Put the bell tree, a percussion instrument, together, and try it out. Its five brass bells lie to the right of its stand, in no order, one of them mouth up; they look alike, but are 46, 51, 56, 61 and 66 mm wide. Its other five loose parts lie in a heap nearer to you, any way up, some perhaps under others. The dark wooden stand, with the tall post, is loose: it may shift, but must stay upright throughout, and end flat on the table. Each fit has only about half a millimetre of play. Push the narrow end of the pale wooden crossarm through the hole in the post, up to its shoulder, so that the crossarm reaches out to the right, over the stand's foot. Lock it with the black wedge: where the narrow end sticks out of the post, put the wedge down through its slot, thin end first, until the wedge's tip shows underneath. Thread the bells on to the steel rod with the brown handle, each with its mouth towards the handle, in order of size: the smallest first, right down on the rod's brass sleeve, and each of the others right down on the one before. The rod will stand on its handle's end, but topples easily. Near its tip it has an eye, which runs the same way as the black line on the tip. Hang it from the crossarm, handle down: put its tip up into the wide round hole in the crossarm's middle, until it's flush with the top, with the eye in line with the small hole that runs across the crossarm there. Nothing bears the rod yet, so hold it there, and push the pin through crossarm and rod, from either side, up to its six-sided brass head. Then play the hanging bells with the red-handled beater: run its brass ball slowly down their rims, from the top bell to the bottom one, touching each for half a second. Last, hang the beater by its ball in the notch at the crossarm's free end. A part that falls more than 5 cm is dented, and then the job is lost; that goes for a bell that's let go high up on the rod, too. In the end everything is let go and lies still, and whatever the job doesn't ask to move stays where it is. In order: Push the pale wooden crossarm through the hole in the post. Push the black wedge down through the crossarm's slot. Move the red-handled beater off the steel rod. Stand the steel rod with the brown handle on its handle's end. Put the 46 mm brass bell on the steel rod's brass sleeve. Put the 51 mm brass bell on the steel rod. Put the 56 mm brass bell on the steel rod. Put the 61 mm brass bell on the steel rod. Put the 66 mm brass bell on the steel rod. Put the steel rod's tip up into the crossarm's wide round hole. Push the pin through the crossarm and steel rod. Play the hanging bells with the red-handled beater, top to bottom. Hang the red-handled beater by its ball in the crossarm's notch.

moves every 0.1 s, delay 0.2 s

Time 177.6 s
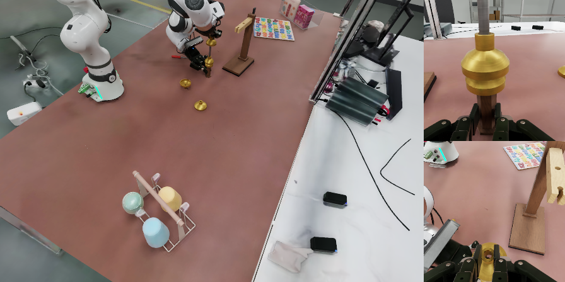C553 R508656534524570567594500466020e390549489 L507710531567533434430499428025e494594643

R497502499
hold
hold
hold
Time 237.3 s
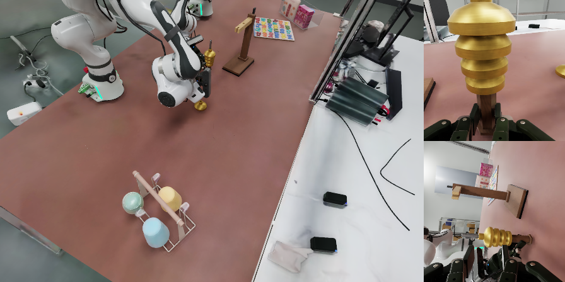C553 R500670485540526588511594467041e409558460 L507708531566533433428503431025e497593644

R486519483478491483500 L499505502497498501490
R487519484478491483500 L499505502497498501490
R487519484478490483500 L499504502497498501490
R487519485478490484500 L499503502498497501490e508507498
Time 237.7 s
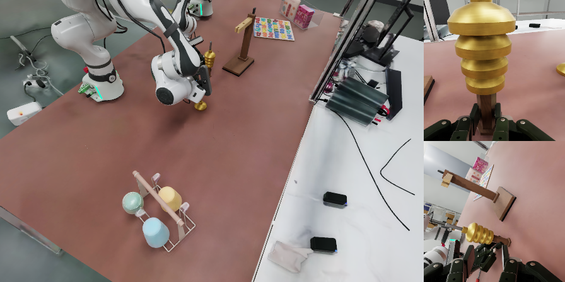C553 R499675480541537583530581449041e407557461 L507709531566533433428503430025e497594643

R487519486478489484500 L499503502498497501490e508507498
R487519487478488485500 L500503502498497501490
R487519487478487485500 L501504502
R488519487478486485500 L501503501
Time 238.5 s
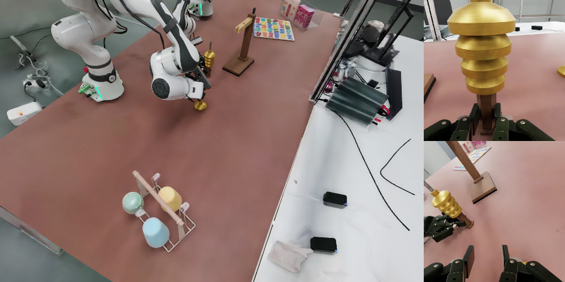C553 R497687470541556571563539433041e406556464 L507710531568532434430501429025e499596643

R489512492484488491500 L500502502
R490510494486490492500 L500502502e507502500
R490509495487491493500 L500502502e508502500
R490509495488491494500 L500502502
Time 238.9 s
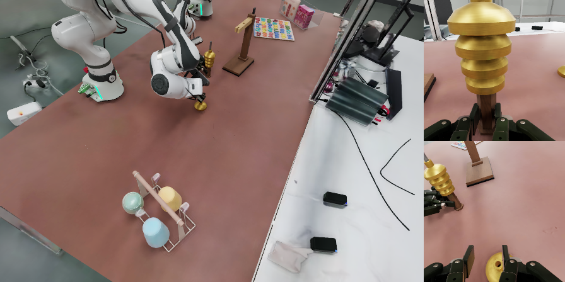C553 R496691466541563566573520435041e406556464 L507710531568532434430500428025e499596642

R491508495489492494500 L500502502
R492506497492494496500 L499502502
R492506497492494496500 L499502502
R493506497491494495500 L499502502
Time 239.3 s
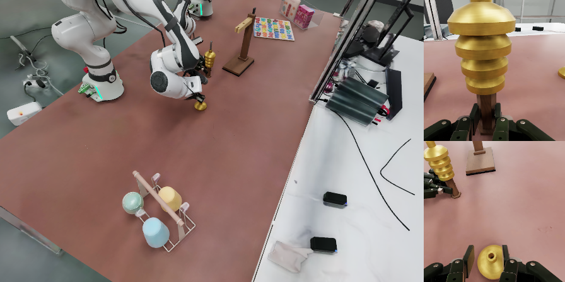C553 R495694464541567562578509439041e406556465 L507710531568532434431499428025e501596642

R493505498492494495500 L499502502
R494503501494496497500 L499502502
R495501502497497498500 L500502502
R495500503 L500502502
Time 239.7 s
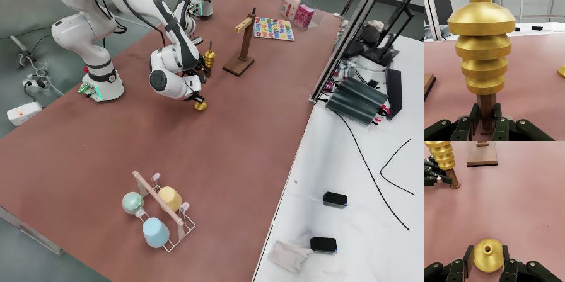C553 R495695462541570559581502442041e406556465 L507710531568532434430500429025e501596642

R495499503 L500502502
R495499503 L500502502
R496499502 L500502502
R497499502 L500502502
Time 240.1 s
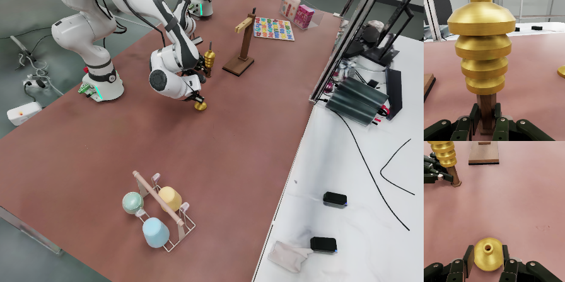C553 R494696463540570559582500443041e406555465 L507710531568532434430500429025e501596642

L500502502
L500502502
L500502502
L500502502
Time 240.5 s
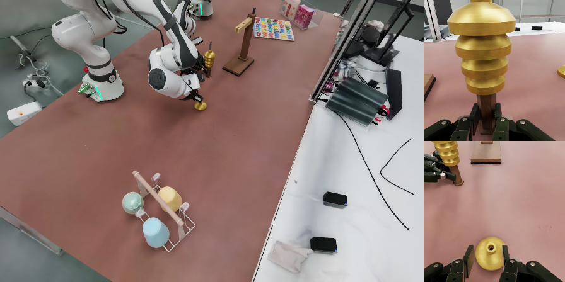C553 R493695463540570559583500444041e405555466 L507710531568532434430501429025e501596642

R502500499 L500502502
R502500499 L500502502
L500502502
L500502502
L500502502
L500502502
R505511504 L500502502
R507520508 L500502502
R508527511 L500502502
R506529512 L500502502
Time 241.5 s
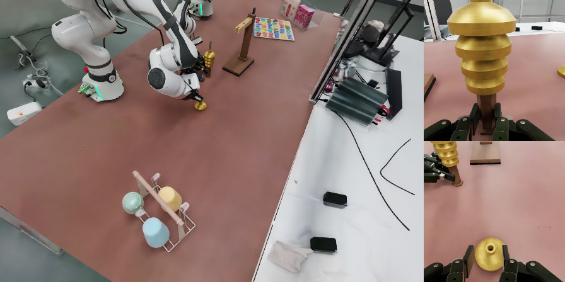C553 R494695464542570558582499443041e406555466 L507710531568532434430501429025e501596642

R506529510 L500502502
R507526507 L500502502
R509522505 L500502502
R511519503 L500502502
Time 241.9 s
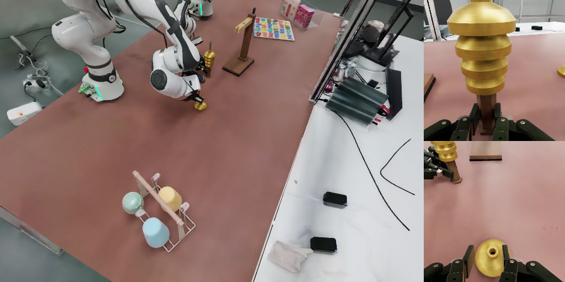C553 R494701467541571558582499443041e409557465 L507710531568532434430501429025e501596642

R512518503 L500502502
R511515502 L500502502
R511515502 L500502502
R511516502 L500502502
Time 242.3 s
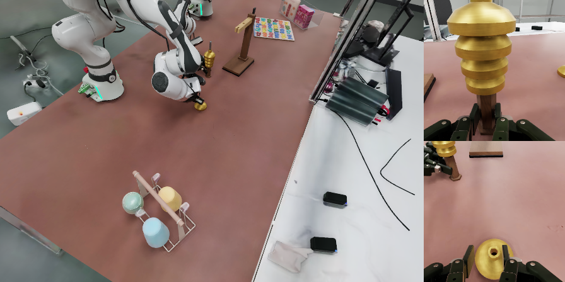C553 R495704468541571558582499443041e411558463 L507710531568532434430501429025e501596642

R510515502 L500502502
R509514502 L500502502
R509512501 L500502502
R509510500 L500502502
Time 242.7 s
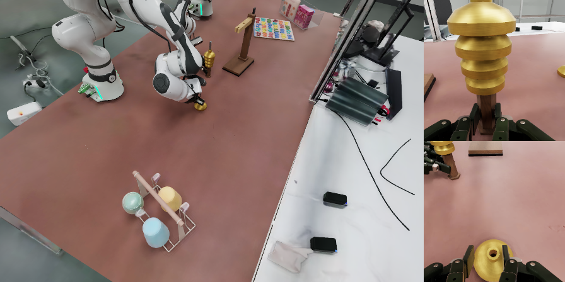C553 R495706469541571558582499443041e413559463 L507710531568532434430501429025e501596642

R509509500 L500502502
R508509500 L500502502
R507509500 L500502502
R505507500500500500460 L500502502
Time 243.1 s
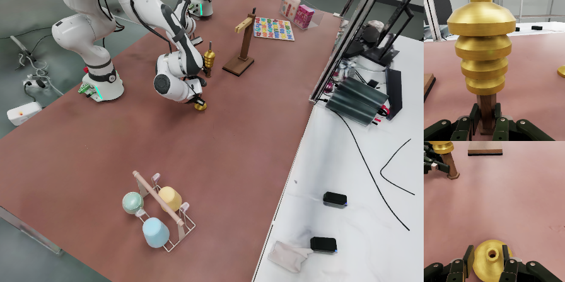C553 R496707469541571558582499443041e414560462 L507710531568532434430501429025e501596642

R503505500500500500460 L500502502
R501501500500500500460 L500502502
R499498500500500500475 L500502502
R497495500500500500480 L500502502
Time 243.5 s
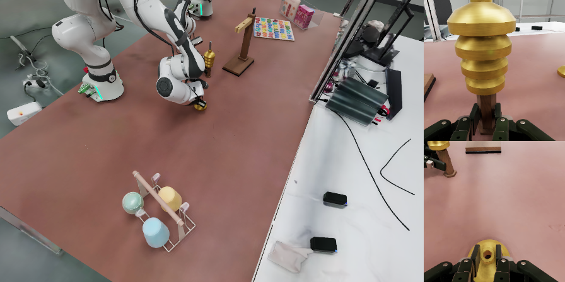C553 R498709469541570558582500443020e416562460 L507710531568532434430501429025e501596642

R497495500500500500480 L500502502
R497495500500500500480 L500502502
R497495500 L500502502
R497495500 L500502502
R497495500 L500502502
R497495500 L500502502
R497495500 L500502502
R497495500 L500502502
R497495500 L500502502
R497495500 L500502502
R497496500 L500502502
R496497501 L500502502
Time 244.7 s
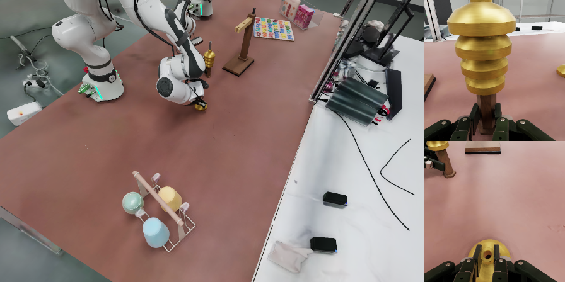C553 R498709469541570558582499443020e416562460 L507710531568532434430501429025e501596642

R497498501 L500502502
R498499501 L500502502
L500502502
L500502502
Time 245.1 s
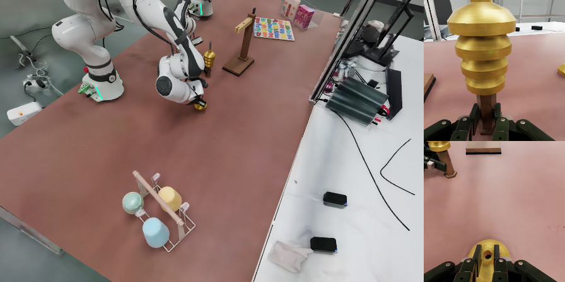C553 R497708469541571558582499443020e415561461 L507710531568532434430501429025e501596642

L500502502
L500502502
L500502502
L500502502
L500502502
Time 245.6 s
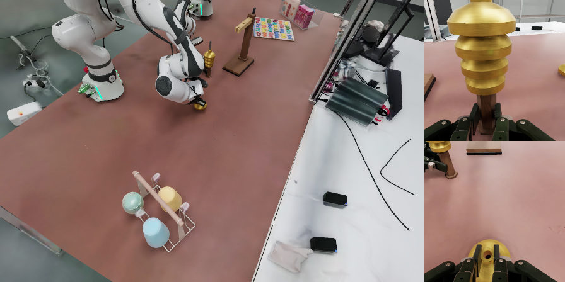C553 R497708469541570558582499443020e415561461 L507710531568532434430501429025e501596642

R500497499 L500502502
R500493499 L500502502
R500476499 L500502502
R500460499 L500502502
R499448512499498500490 L500502502
R498442525498496500490 L500502502
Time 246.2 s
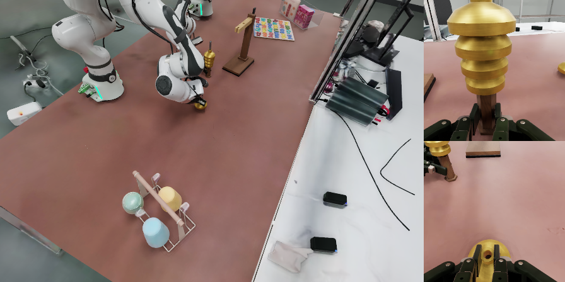C553 R498704469541570559582500443020e412559463 L507710531568532434430501429025e501596642

R496444541497493501490 L500502502
R496448552497492501490 L500502502
R497451558496491501490 L500502502
R498453558496491501490 L500502502
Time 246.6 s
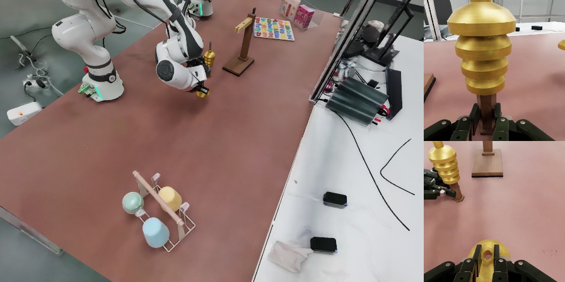C553 R500687478539569561584500446020e403553472 L507710531568532434430501429025e501596642

R499454556496491501490 L500502502
R500453554497491501490 L500502502
R501453553497491501490 L500502502
R502453553497491500490 L500502502
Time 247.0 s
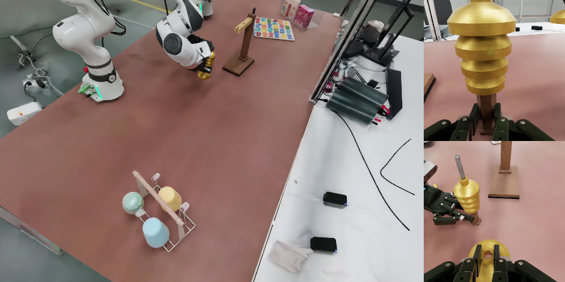C553 R500673495533570563589501454020e393549483 L507710531568532434430501429025e501596642

R505452553497492500490 L500502502
R508450554498492499490 L500502502
R509456546498493499490 L500502502
R509463537498494499490 L500502502
